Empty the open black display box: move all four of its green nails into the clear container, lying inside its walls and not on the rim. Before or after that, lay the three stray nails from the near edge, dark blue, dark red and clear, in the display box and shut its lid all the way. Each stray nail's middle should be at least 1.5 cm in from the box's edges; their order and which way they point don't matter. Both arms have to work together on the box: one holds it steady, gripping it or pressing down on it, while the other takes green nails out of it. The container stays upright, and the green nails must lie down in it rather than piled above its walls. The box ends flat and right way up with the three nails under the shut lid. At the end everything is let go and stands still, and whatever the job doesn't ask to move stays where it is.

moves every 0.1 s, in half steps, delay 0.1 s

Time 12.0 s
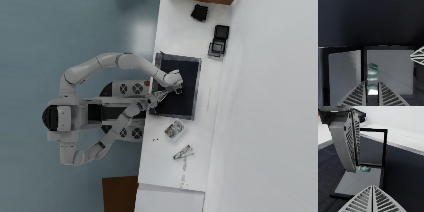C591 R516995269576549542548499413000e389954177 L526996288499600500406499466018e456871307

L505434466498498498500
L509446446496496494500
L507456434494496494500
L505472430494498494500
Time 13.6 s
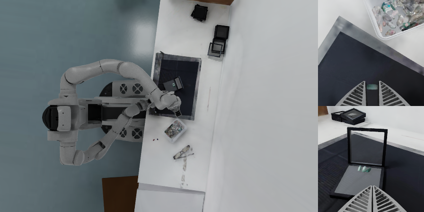C591 R516995269576549542548499413000e389954177 L528982243511599487409504458018e457869295

L511488436496496494500
L506488420494496494500
L497500448
L497500448496500498500
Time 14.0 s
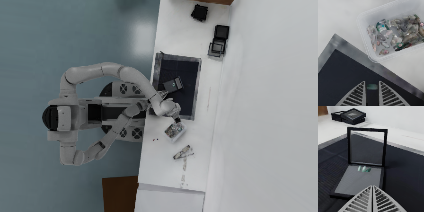C591 R516995269576549542548499413000e389954177 L529981231514598485410506456018e458870289

L501496436496498496500
L501494422494496494500
L497498444
L495508448496498498500e497496462
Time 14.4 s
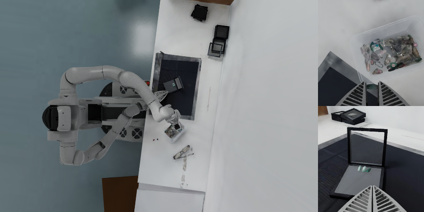C591 R516995269576549542548499413000e389954177 L529980219518597482411508454018e458872283

L499510436496498496500e495498452
L511500426496498492500
L503502444496500496500
L499520468
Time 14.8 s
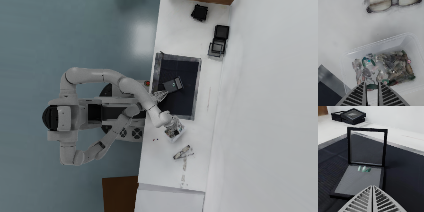C591 R516995269576549542548499413000e389954177 L529982209520596480413508452018e457872275

L504530482
L502532484498500498500
L502526486
L500522488
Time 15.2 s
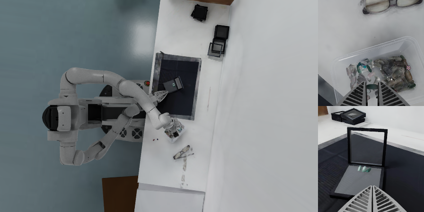C591 R516995269576549542548499413000e389954177 L529987206521596479413508452018e456875271

L502516490
L504512492e498494488
L504510494e498492490
L508500492
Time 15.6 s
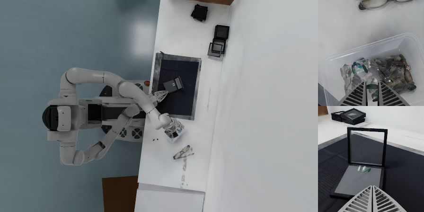C591 R516995269576549542548499413000e389954177 L528992205520596479413508452018e455877269

L506502490
L504506490
L502506492
L502502496
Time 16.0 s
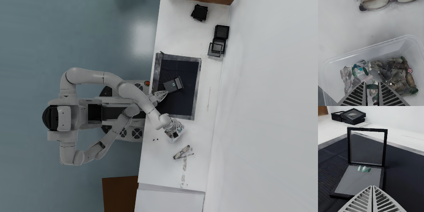C591 R516995269576549542548499413000e389954177 L529993204521595479413508452018e455877268

L502498496
L504496496
L504496496
L504496496
L502498498
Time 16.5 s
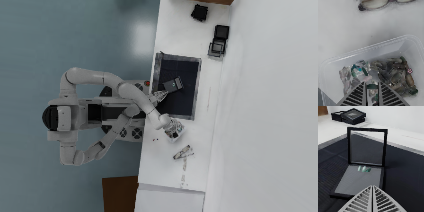C591 R516995269576549542548499413000e389954177 L529993204521595479413508452018e455877268

hold
hold
hold
hold
L502498500500500498512
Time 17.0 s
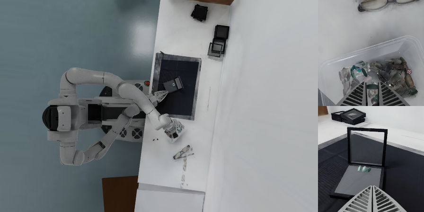C591 R516995269576549542548499413000e389954177 L529993203521595479413509452018e455877268

L502498500500500498512
L496500502500500500508
L494500502
L496472504
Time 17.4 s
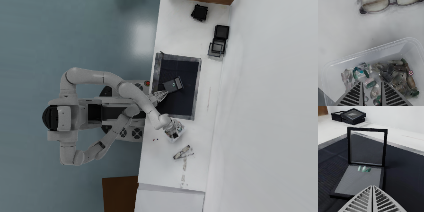C591 R516995269576549542548499413000e389954177 L530992203522595478413510452029e455877269

L496446506
L501434540504500504500e507452532
L501440572506502506500e509446546
L508462586506502504500
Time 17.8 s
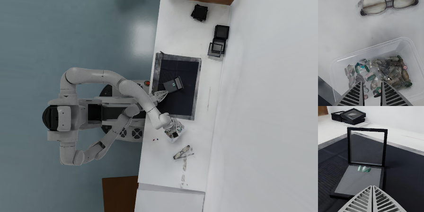C591 R516995269576549542548499413000e389954177 L528984207519596479412508453029e456872273

L508484582506502504500
L501500578506502506500
L505498574506504504500
L505498574506504502500
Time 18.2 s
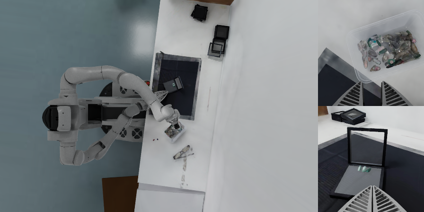C591 R516995269576549542548499413000e389954177 L528982223515598483411506455029e457867282

L505498572506504502500
L503500572506504504500e498478526
L505500572506504504500e498478522
L507494566504504504500
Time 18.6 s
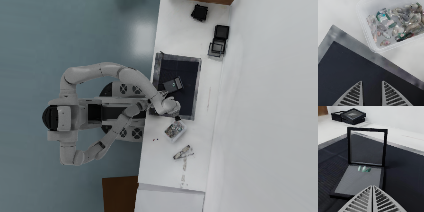C591 R516995269576549542548499413000e389954177 L528983238511599488409505458029e457864287

L505498570504504504500
L503500572506504504500
L503500570506504502500
L503500568506504502500
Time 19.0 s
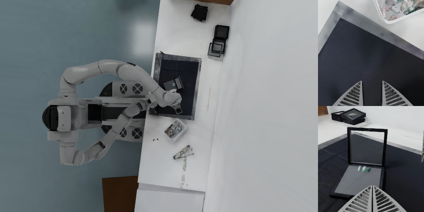C591 R516995269576549542548499413000e389954177 L528983253507599492408503460029e457862292

L503502572506504504500
L503500570504504504500
L505502570504504504500
L503506570506504504500
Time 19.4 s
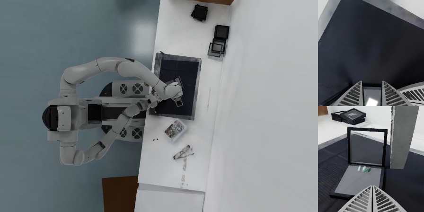C591 R516995269576549542548499413000e389954177 L528984267503600496407502463029e457861296

L503506562506504502500
L503502540e498506518
L502516522
L498530512500502502500
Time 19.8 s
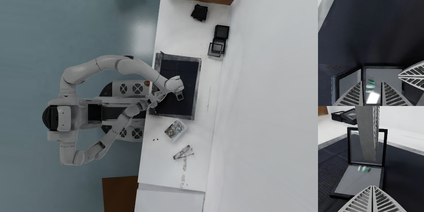C591 R516995269576549542548499413000e389954177 L529985278502600499406502465029e456861298

L498534512
L500528506
L500524504
L500518504
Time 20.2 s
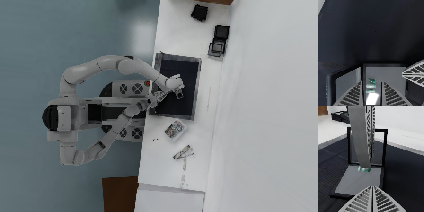C591 R516995269576549542548499413000e389954177 L528990280501600499406500465029e457865298

L500516504
L500514504
L502514506502502500500
L502514506
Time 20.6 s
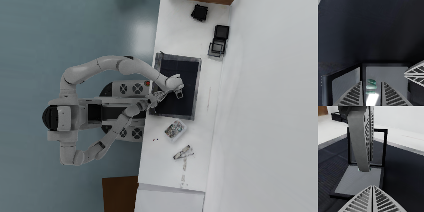C591 R516995269576549542548499413000e389954177 L528993281501600499406500466029e457866298

L500512500
L498508500
L500504500
hold
